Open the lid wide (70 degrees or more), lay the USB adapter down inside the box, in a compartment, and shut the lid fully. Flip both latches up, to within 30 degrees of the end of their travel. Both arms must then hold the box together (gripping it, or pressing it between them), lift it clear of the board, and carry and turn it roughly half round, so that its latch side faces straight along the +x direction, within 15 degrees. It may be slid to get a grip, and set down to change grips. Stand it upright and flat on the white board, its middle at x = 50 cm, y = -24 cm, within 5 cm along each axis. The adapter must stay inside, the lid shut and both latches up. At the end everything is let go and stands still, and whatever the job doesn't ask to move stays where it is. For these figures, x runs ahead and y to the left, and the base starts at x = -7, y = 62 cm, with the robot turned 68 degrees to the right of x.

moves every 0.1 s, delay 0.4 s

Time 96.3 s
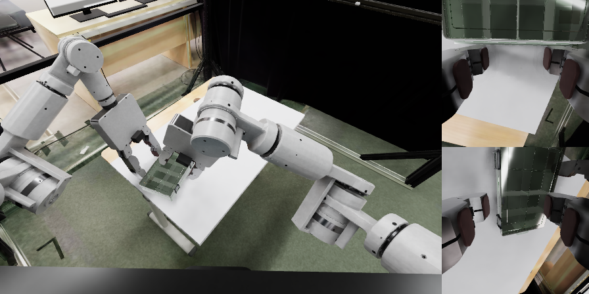C551 R464662355465590525416458533101e569603303 L433676368522597490462499408101e378605314 E500550

R494507503e503491507
R495503504
R497500503
hold
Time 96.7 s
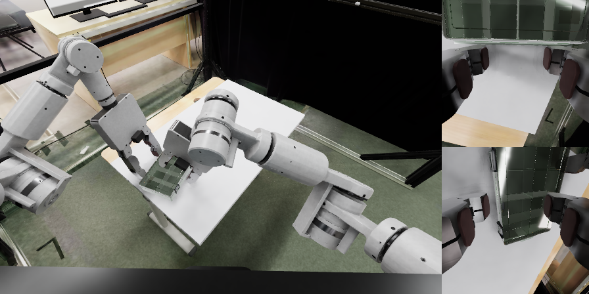C551 R462669356465590525418457537101e569605302 L433676368522597490462499408101e378605314 E500550

hold
hold
hold
R499500500 L501500500
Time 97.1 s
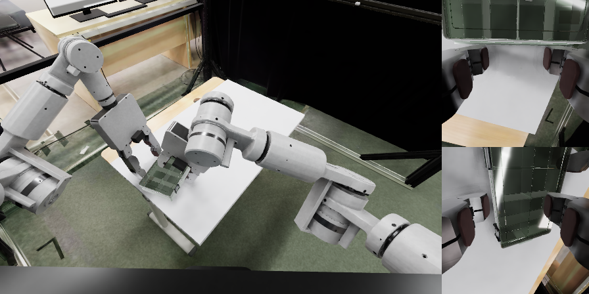C551 R461670357465590525418458537101e569603304 L433676368522597490462499408101e378605314 E500550

L502499500
R499500500
R498500501 L502500499
R497500501 L502501499
R497500501e502493505
R498500501e502492505 L502500499
R499500502 L502500499
R498500501 L502500500
R498500501 L502499499
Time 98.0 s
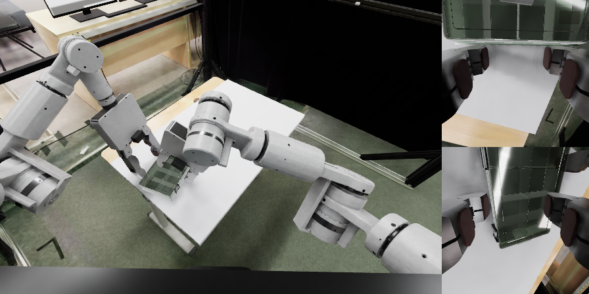C551 R459670357465590525418457537101e569602304 L433676368522597490461499408101e378605314 E500550

R498500501 L502500499
R497500501 L502500500
R497500501 L502500499
R497499501 L502500499
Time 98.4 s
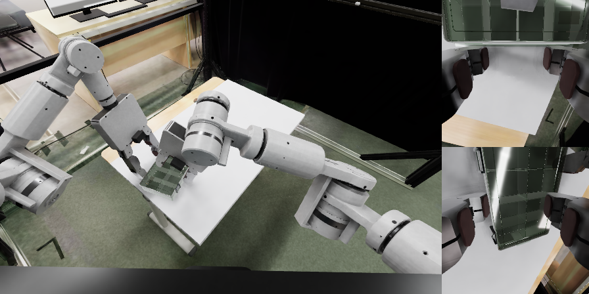C551 R459670358465590525418458537101e569600305 L434676368522597490461499408101e378605314 E500550

R498499501 L503500499
R500500500 L500500500
R500500500 L500500500
hold
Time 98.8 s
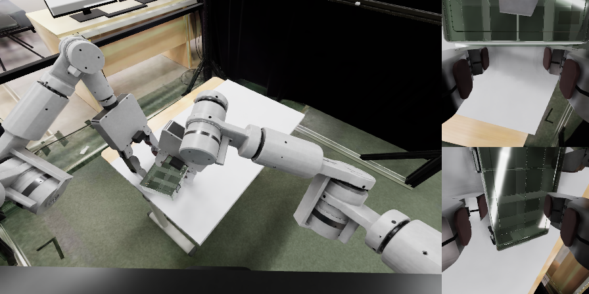C551 R458670358465590525418458538101e568600305 L434676368522597490462499408101e378605314 E500550

hold
R499500500 L501500499
R498499501 L503499499
R497498501 L503499499
R497498501 L503499499
R498498501 L502499499
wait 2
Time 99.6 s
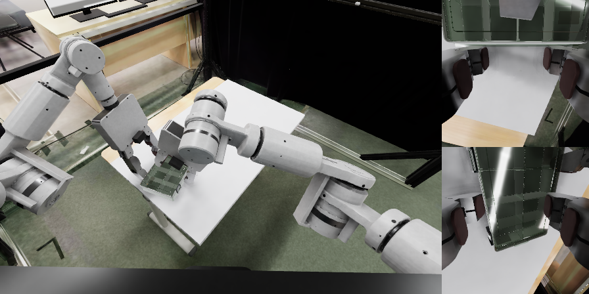C551 R458670358465590525417458537101e568599305 L435676368521597490462499408101e379605314 E500550

hold
R499498501 L501497500
R499495500 L501495500
R499492500 L502492500
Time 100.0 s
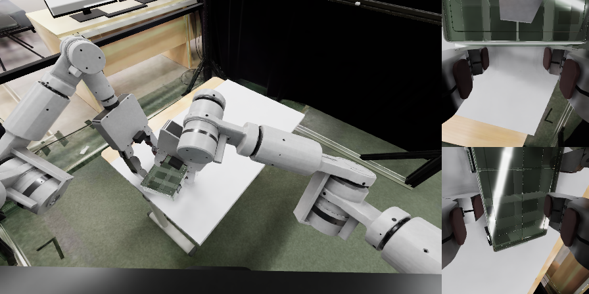C551 R458670358466591525417458537101e568598306 L435675368521597490462499408101e379605314 E500550

R499490501 L502490500
R499485501 L501486500
R499481501 L501482500
R499482501 L502484501
R499485501 L501486501
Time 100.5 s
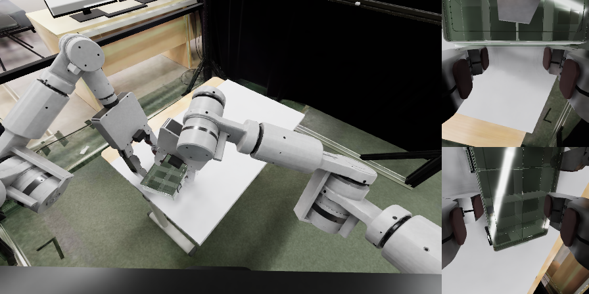C551 R458669359466591525417459538101e568596306 L435673367521597490463499407101e379604315 E500550

R499492501 L501492500
R499497501 L501498500
hold
hold
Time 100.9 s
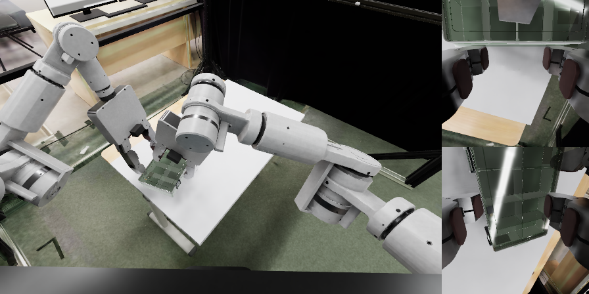C551 R458662359466591525417459538101e568591309 L435667367521597490462499407101e380601317 E500550

B504497504
B508494508
B512490510
B514488512
B514487513
B515487514
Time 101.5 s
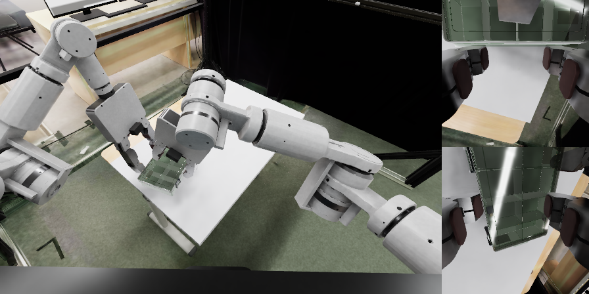C551 R458661359466591525417459538101e568590310 L435665368521597490462499407101e380600317 E500550

B514487514
B515487514
B515486514
B515486514
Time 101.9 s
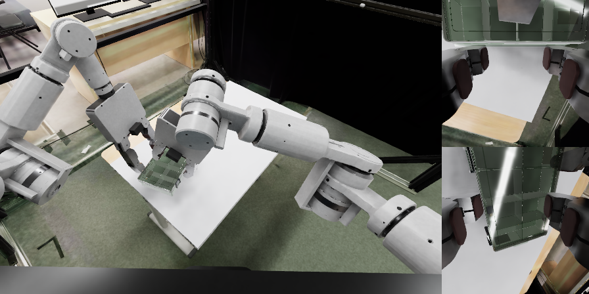C550 R459659363466591524417459537101e570588314 L436664372521597490463499407101e381599321 E500550

B515486514
B514487515
B514487515
B514487515
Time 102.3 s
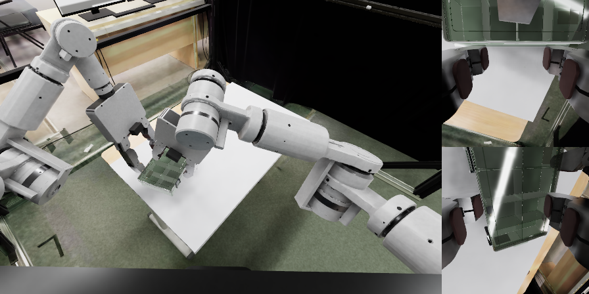C550 R458657360466591524417459537101e568586312 L435662369521597490463499407101e380597318 E500550

B514487515
B515486515
B515486514
B515486514
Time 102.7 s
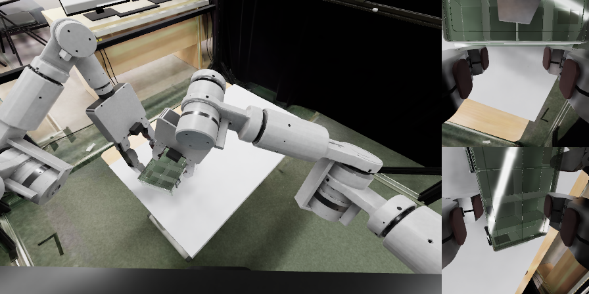C551 R460659365466591524417459537101e570589316 L436664373521597490463499407101e382599322 E500550

B515487514
B515487515
B514487515
B514487515
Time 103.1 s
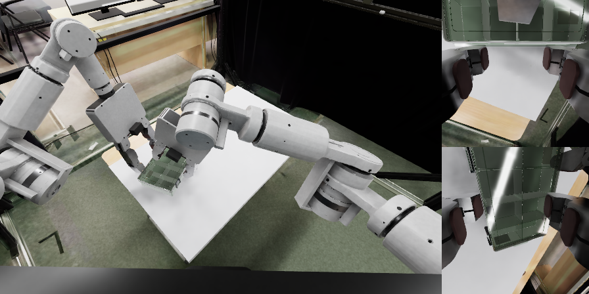C551 R458658365466591525418459539101e567587314 L435662374521597490461499408101e379597324 E500550

B514486515
B514486515
B515486515
B515487514
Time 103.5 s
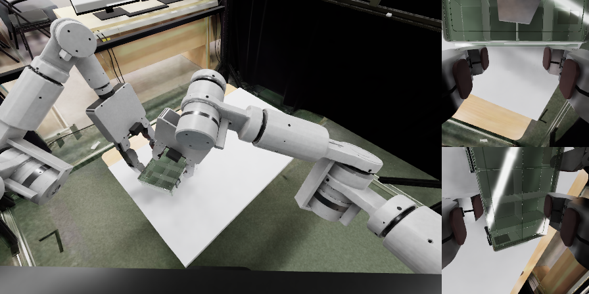C551 R459660358466591524417459537101e569590310 L436665366521597490464499407101e381600315 E500550

B515487514
B514487514
B514487515
B514486515
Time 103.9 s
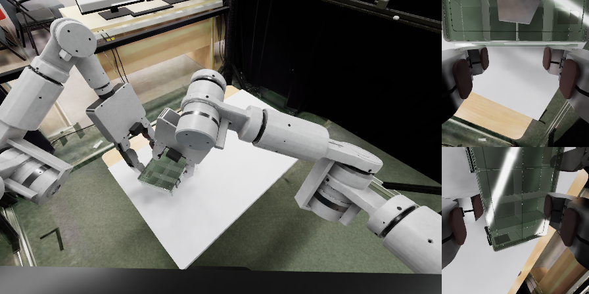C551 R457659361465591524416459536101e568588314 L433664369521597491465499407101e379599318 E500550

B514486515
B515486515
B515486514
B515487514
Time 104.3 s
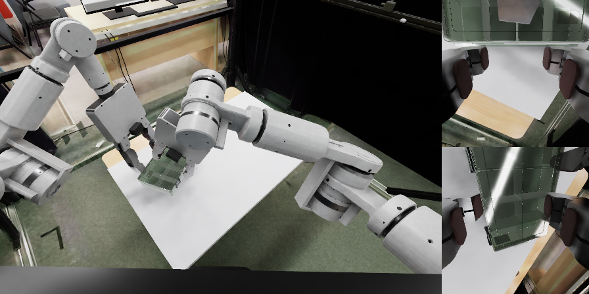C551 R457659359466591525417459537101e567588310 L434663368521597490463499407101e379598317 E500550

B514487514
B514487515
B514487515
B514487515
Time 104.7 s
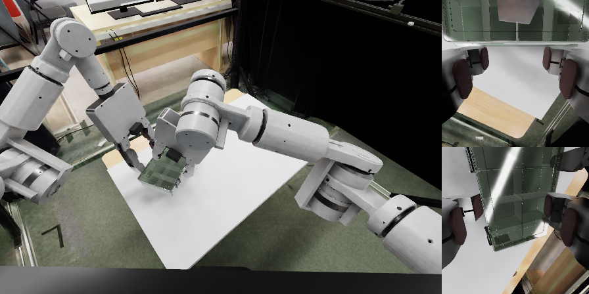C551 R456660364466591524417459537101e567590315 L433665372521597490463499407101e379600321 E500550

B514486515
B514486514
B515486514
B515486514
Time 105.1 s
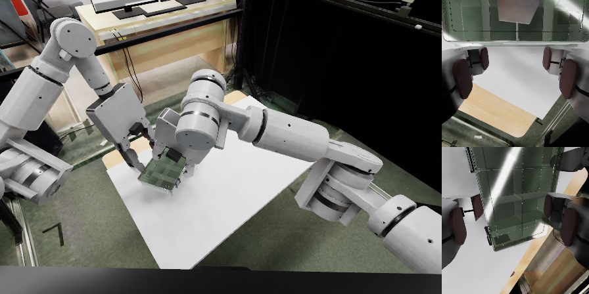C550 R456657363466591525417459538101e566586314 L433662372521597490462499407101e378597322 E500550

B515487515
B514487515
B514487515
B514487515
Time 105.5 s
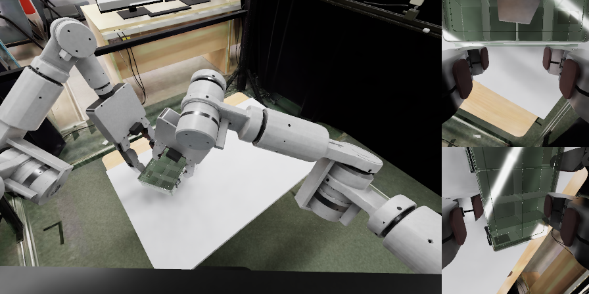C550 R458661362466591525417459538101e567590312 L435666371521597490462499408101e379601321 E500550

B514486514
B514486514
B514486514
B515486514
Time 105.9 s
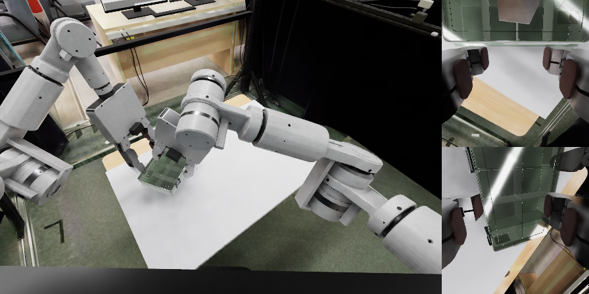C550 R458653357466591524417459537101e569582309 L435658365521597490463499407101e381593315 E500550

B515487515
B515487515
B514487515
B514487515
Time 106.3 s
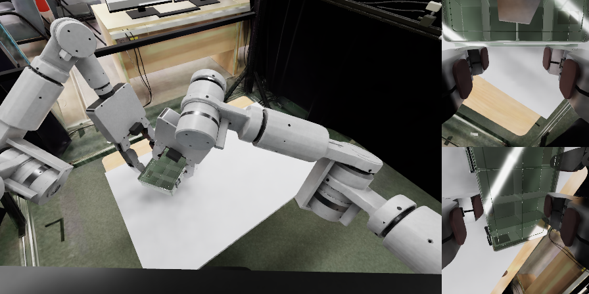C550 R456659360466591525417459538101e566588310 L433663369521597490462499407101e378598318 E500550

B514486514
B514486514
B514486514
B514486514
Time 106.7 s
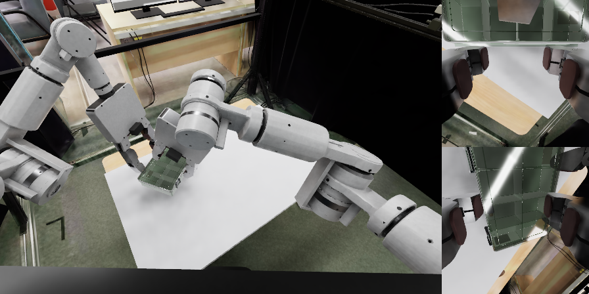C550 R456658363466591524417459537101e566588314 L433663371521597490463499407101e378598321 E500550

B514487515
B514487515
B514487515
B514487515
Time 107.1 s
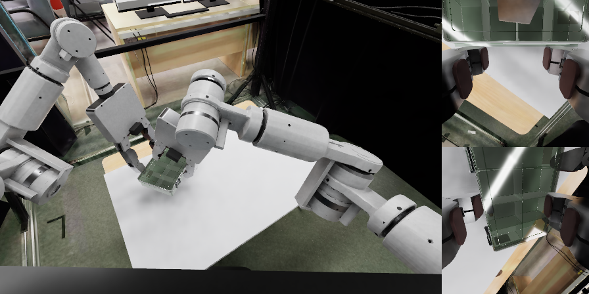C550 R459656362466591525417459537101e569585313 L436661370521597490463499407101e381596320 E500550

B514486515
B515486514
B515486514
B515486514
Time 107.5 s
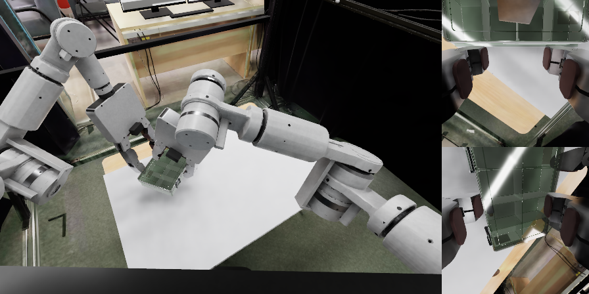C551 R455658358466591524417459537101e565587309 L432663366521597490463499407101e377598315 E500550

B514486514
B514487514
B514487515
B514487515
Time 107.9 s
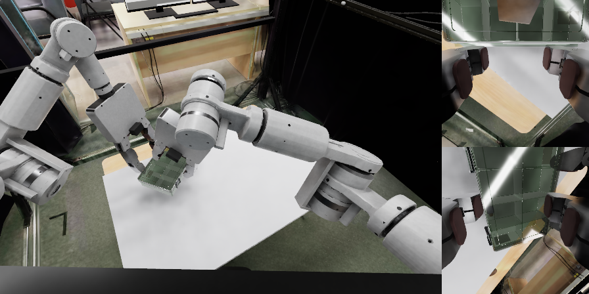C551 R456657360466591524417459537101e567587311 L433662368521597490463499407101e379597317 E500550

B514487515
B514486515
B514486514
B514486514
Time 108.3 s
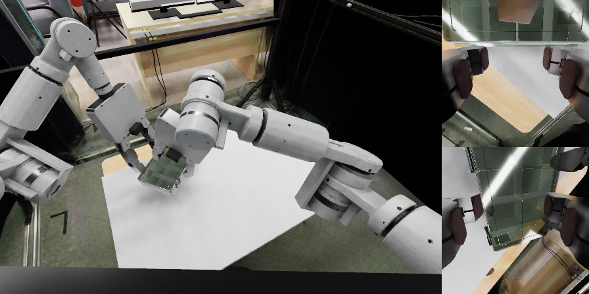C551 R456659361466591524417459537101e567588313 L433664370521597490463499407101e379599319 E500550

B514486514
B514487514
B514487515
B514487515
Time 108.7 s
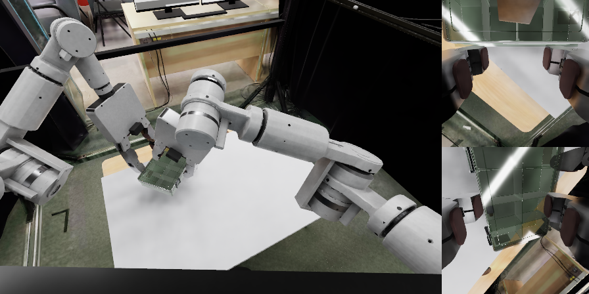C551 R458661362466591525417459537101e568591313 L435666371521597490463499407101e380601320 E500550

B514487515
B514487515
B514487515
B515487514
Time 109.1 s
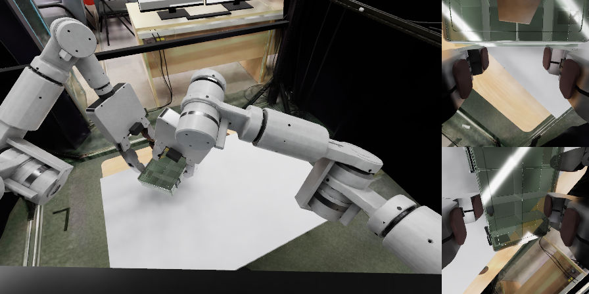C551 R458658358466591524417459537101e568587310 L434662367521597490464499407101e380597316 E500550

B515487514
B515487514
B511490511
B507494508
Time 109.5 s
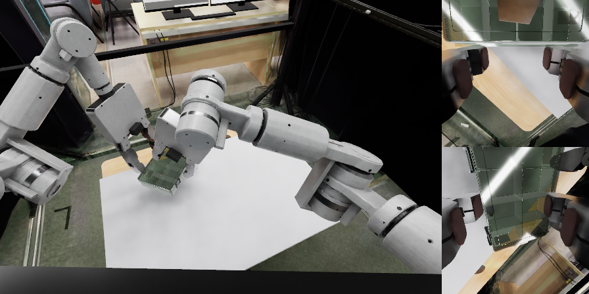C551 R455659362466591524417459536101e566589314 L432664370521597491464499407101e377599319 E500550

B504497505
hold
hold
hold
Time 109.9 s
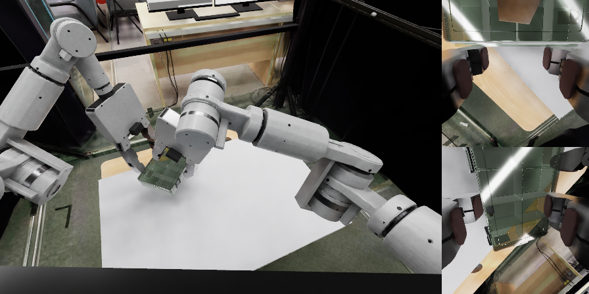C551 R455653358466591524417459537101e566583309 L432658367521597490463499407101e378593316 E500550

hold
hold
R505500500500497500500 L506499497500497500500
R511500500500493500500 L511500493500493500500
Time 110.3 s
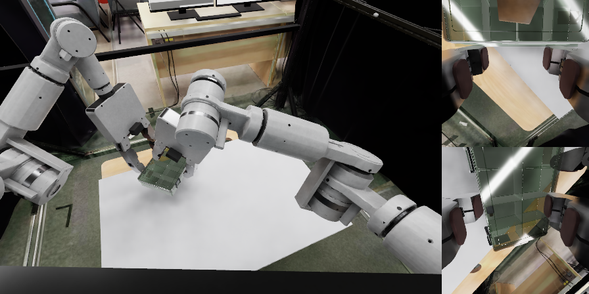C550 R456657362466591525417459538101e567587313 L433662371521597490462499407101e378597320 E500550

R511499500500494500500 L511500494500493500500
R511499500500494500500 L512500494500494500500
R512499500500493501500e511511500 L513500493500493500500
R513500500500493501500e511512499 L513500492500493499500
R512500498499493500500 L513500492500493499500
